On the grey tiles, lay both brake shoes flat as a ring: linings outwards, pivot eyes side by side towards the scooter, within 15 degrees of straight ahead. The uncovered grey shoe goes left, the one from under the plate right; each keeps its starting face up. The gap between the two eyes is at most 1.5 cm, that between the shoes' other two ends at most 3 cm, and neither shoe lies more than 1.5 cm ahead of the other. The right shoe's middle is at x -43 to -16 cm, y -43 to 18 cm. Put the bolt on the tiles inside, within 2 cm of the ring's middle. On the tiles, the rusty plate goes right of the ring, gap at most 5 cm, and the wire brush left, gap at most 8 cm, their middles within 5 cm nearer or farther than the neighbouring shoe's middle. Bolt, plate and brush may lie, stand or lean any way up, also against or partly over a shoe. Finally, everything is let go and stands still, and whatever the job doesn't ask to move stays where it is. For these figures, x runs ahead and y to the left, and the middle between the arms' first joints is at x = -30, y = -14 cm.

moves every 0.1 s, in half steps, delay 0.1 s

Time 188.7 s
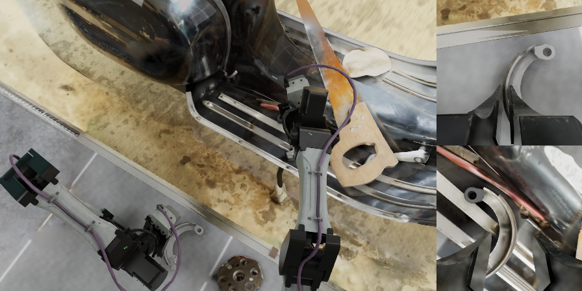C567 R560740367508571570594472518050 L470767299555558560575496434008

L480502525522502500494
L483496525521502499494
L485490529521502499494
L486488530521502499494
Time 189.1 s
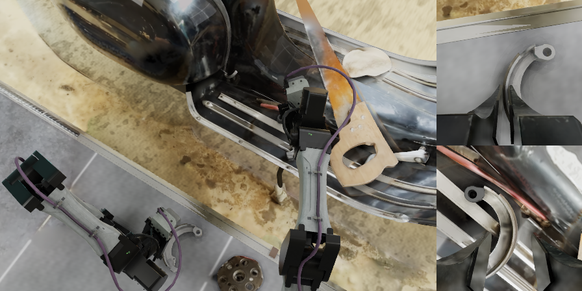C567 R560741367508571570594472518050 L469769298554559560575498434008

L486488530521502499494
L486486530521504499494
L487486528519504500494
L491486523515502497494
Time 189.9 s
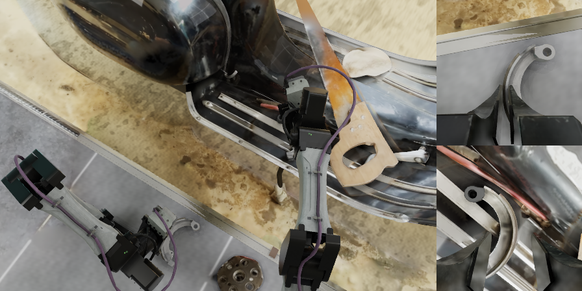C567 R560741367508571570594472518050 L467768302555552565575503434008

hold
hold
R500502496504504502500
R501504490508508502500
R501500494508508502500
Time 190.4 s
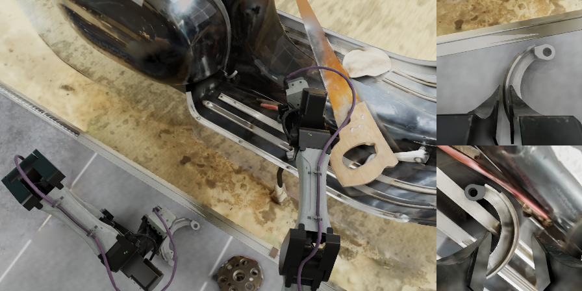C567 R560744365507573568595473519050 L467767302555552565575503434008

R505470508516508499500
R511456524521506499500 L501512497490498492494
R514474525516506499500 L500522496481496481494
R516488521511506498500 L500528496479496482494
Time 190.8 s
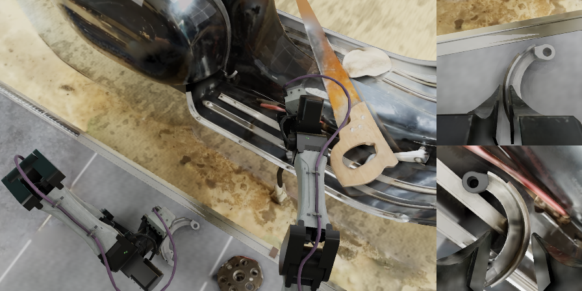C567 R559750364508575565595475518050 L467768303555552565575502434008

R519500519506506498500 L509526487480496484494
R521506518504506500500 L517520482488496493494
R523510516504506500500 L515522483497496502494
R521500518506506498500 L512518485
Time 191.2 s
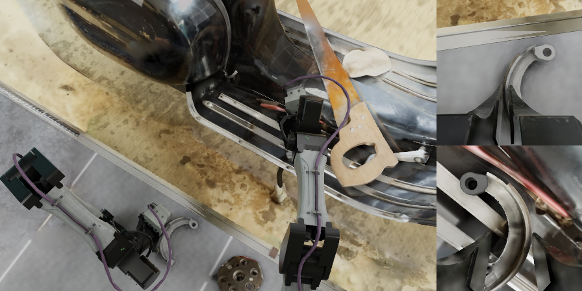C567 R560752364508576565595476517050 L466771304556552564576497435008

R518490517509506499500 L511514484493498500493
R515490516508506497500 L506516484488498500523
R515490516508506497500 L504518483487500501523
R517490515506506498500 L504518483487500501519
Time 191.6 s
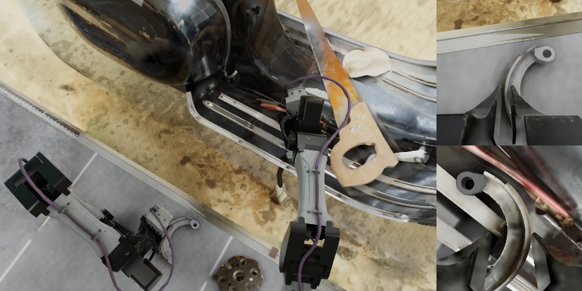C567 R560753364508576564596476517050 L467771303556549567576500435020

R515490516506506498500 L500516486488500503500
R515490516506504498500 L498514489491500504500
R513490513506504498500 L496512493496500505500
R513490513506504498500 L496508498
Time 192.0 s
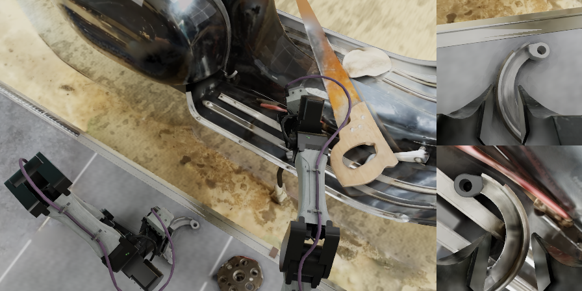C567 R561753365508576565596476516051 L468773301556552564576497436030

R512490511506502498460 L497478499492500495500
R512490511506502498460 L500448500485500484500
R520488513507504493473 L504422509491506487500
R529486512507504488483 L504412521502512496500
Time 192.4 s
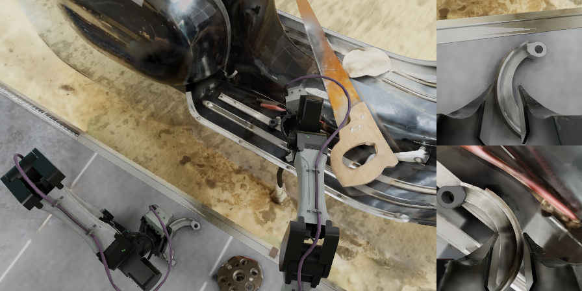C567 R558753365505577564597480516027 L468770300559554560576488436030

R526486511507504488483 L509418540515516509500
R526486511507504488483 L518420546520522516500
R521468510511502488490 L526436555522526519500
R514450507514502489490 L537446554521532518500
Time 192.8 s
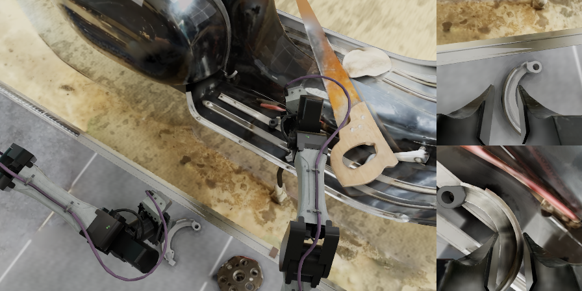C567 R558753365505577564597480516027 L469759307561553559574489434030

R506428501516502487490 L551448553518536512500
R496408493518500488490 L560448552517540508500
R482396471511502488490 L566450550516544506500
R467382452508504490490 L573444550517546504500
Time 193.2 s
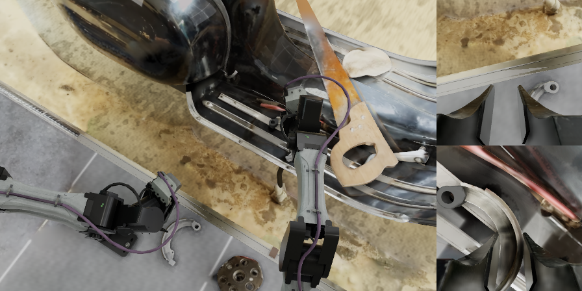C567 R559753364506576564596479516027 L472755319559555559570500429030

R456386428507508496490 L579440552516548499500
R443400408507512503490 L584430553517548496500
R439426391506516506490 L591418556518548491500
R445450388505518508490 L593412559520546487500
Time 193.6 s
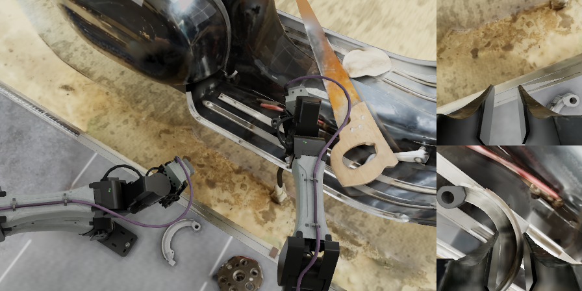C567 R557743358513574565597476508027 L476755330560560553560510420030

R449460392505522508490 L591412563520544487500
R453458402511522510490 L587414568520542487500
R451456410515522509490 L586410571522542486500
R450456411517524508490 L585410573525540486500
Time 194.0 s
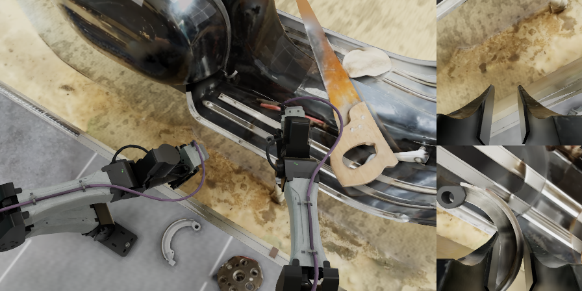C567 R552744342518577561598479497027 L484751340564562546547515413030

R446460416519524507490 L588414570524540489500
R444468417517524508490 L589418568525540491500
R442478418517526508490 L596422567525540491500
R443484420515526509490 L597428561526538493500
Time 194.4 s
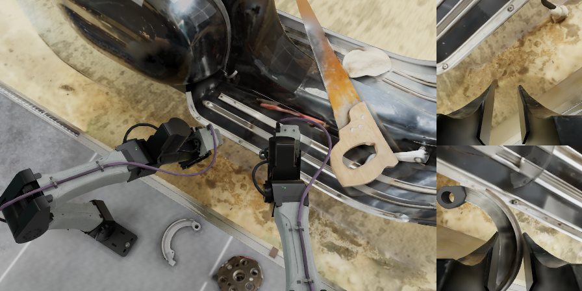C567 R545743329523576561597482485027 L493746351568562539534521408030

R441492424515528509490 L601436554525538494500
R442496425515528509490 L604440547525536494500
R442502425515528509490 L606446539523534495500
R444504424513528509490 L607452529522534498500
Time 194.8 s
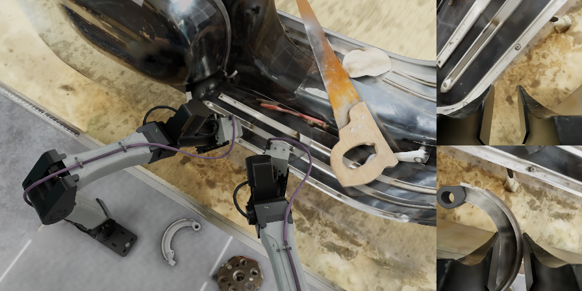C567 R535746320528575560595487473027 L506743359572561533519528406030

R446506423513530509490 L608456520521534499500
R449508421511530510490 L607462512519534500500
R455514412507532507490 L607468507517532501500
R461516406504532507490 L604472507517530501500
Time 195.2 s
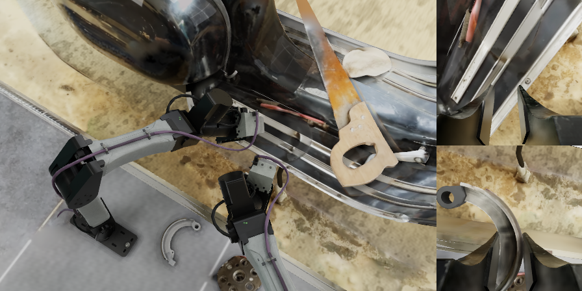C567 R524750313531573561592493461027 L521740363574561529507536407030

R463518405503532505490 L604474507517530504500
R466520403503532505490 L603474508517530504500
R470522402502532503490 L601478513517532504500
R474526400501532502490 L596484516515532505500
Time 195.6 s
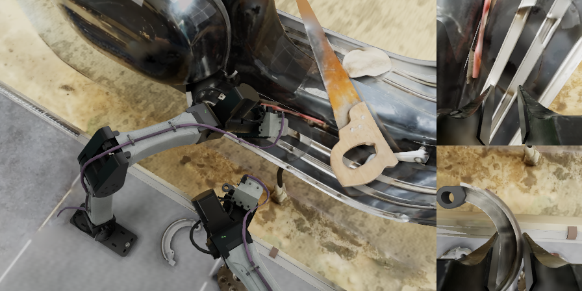C567 R513753304534573560586501450027 L536740365575562524494542409030

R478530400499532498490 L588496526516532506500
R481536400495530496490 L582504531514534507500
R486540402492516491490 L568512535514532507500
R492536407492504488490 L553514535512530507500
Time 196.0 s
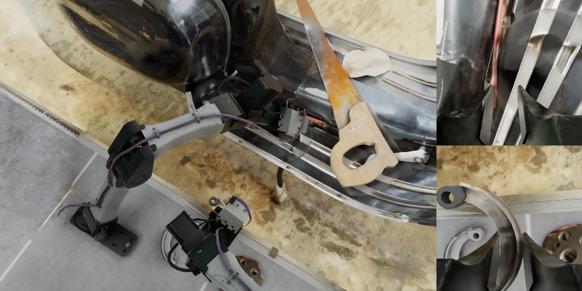C567 R502758295535574558580508440027 L549741371575564519481548414030

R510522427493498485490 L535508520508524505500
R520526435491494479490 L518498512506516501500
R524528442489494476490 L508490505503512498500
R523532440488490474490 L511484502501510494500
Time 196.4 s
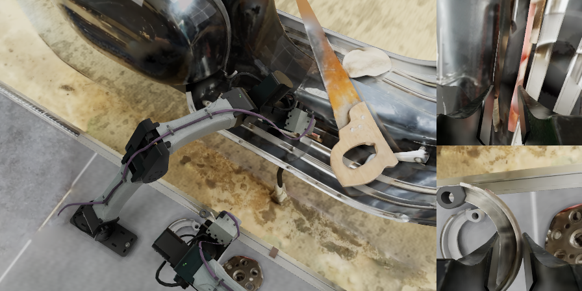C567 R496763288534575557580510440027 L554745374573567515472549418030

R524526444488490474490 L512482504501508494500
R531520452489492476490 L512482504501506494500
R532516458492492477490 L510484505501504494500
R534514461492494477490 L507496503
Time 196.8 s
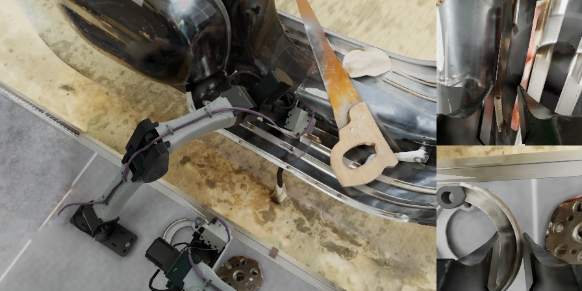C567 R493768284535575556582505443027 L554743374574566514470550419030

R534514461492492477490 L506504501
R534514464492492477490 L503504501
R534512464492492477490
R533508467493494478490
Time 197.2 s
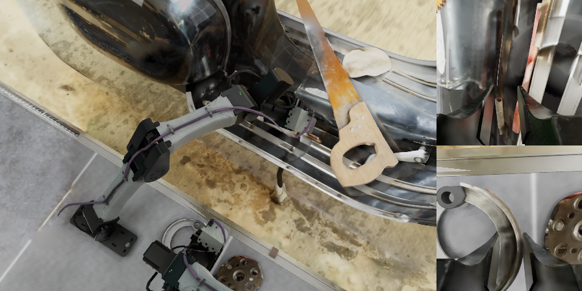C567 R493771283537575555583501444027 L555743374575565512470550419030

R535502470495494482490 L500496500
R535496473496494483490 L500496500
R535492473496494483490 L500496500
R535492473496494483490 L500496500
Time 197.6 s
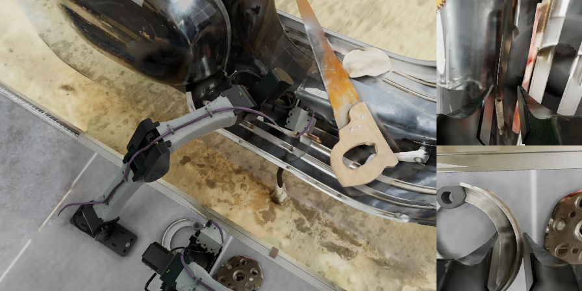C567 R493772282538575554583499444027 L555743374575565512470550419030

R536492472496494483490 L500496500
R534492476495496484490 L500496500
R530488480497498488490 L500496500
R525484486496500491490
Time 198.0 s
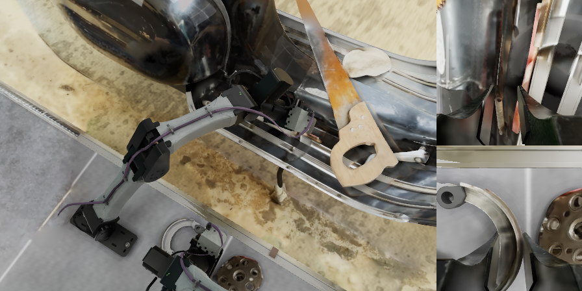C567 R494773280539574555584496446027 L555743374575565512470550419030

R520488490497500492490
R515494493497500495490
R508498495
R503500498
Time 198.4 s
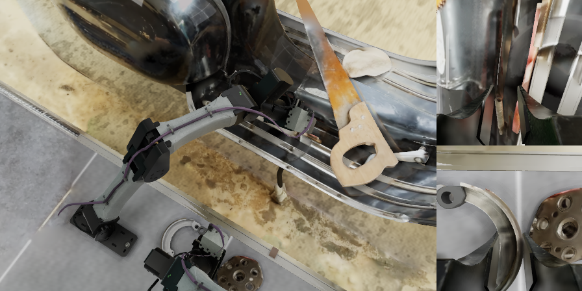C567 R497771279541573554584492446027 L555743374575565512470550419030

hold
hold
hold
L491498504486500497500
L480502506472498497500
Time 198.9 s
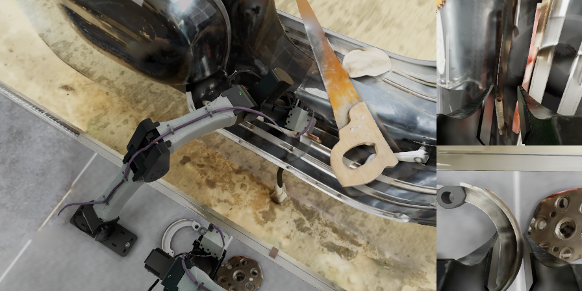C567 R497771279542573554584492446027 L555743374575565512469550419030

L474504505462498496500
L473508503458496498500
L477520494458498501500
L482534483457502504500
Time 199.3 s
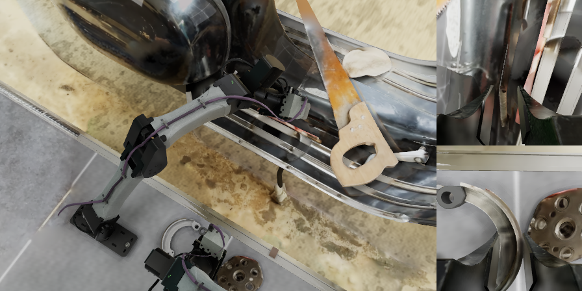C567 R497771279542573554584492446027 L551739378577563507474541413030

L484540479457502504500
L481538481457502504500
L482534483462502503500
L487526484472502504500
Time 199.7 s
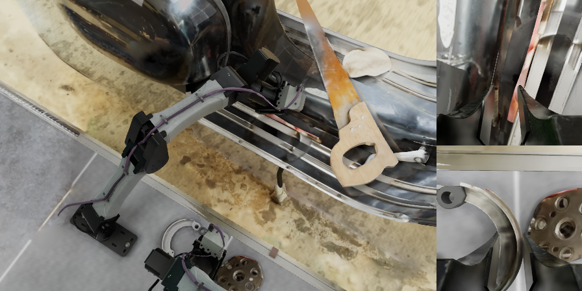C567 R497771279542573554584492446027 L549741378578563497475528407030

L494524483481502503500
L498524482485502503500
L499526484486502504500
L499526484489502505500
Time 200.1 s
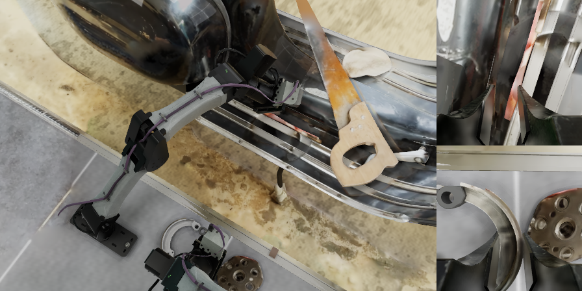C567 R497771279542573554584492446027 L548741378578562494475522406030

L499526487489502505500
L499520491493500504500
L498512494
L501504497
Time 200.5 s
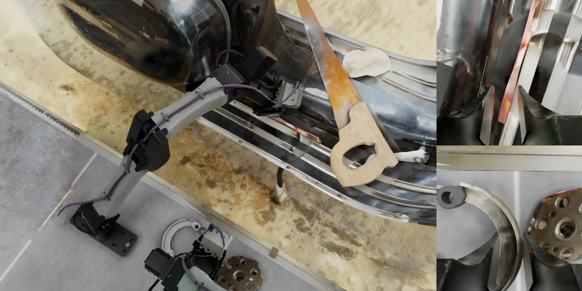C567 R497771279542573554584492446027 L548743376577563491474518405030

L499502498
hold
L501522502498500504507
L503542505496500505507
R497512499499510503490 L504556507495500508506
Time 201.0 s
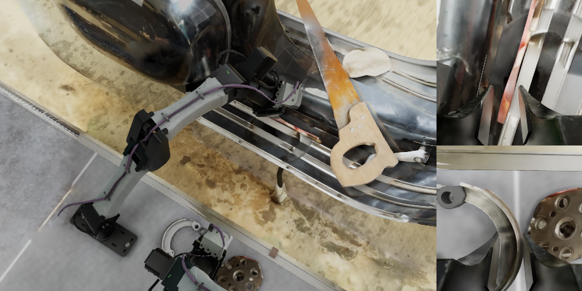C567 R497771279542573554584492446027 L548745376576564491474517405034

R494522499499520506490 L504556509495500508500
R492532498497530507490 L504538509
R489540498497536507490 L504526509499500503500
R489532502498530504490 L501526509
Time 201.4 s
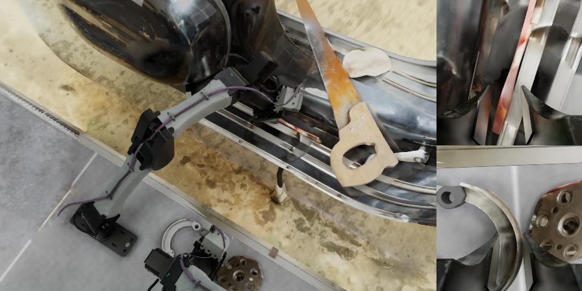C567 R497774278544575550580493441027 L548751377575566488474513404038

R493520504498522501490 L501524509
R496514505498514497490 L497526507
R500514504497510495490 L497526507
R502510503497508495490 L495526508
